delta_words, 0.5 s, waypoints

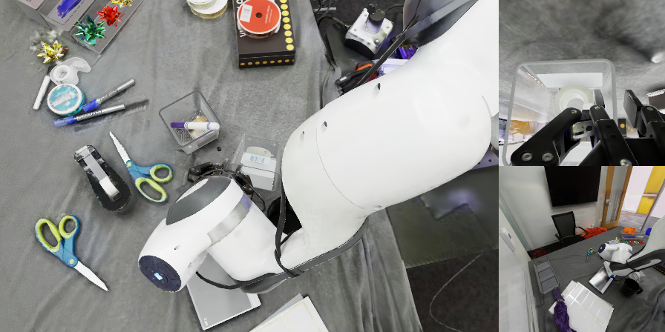R -38 809 254, 25 70 67, -94 1 34, 28. Camera 848, 0 95 30, 100 0 0

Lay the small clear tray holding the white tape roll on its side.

R up 8 near 7 tipaway 0 open 14
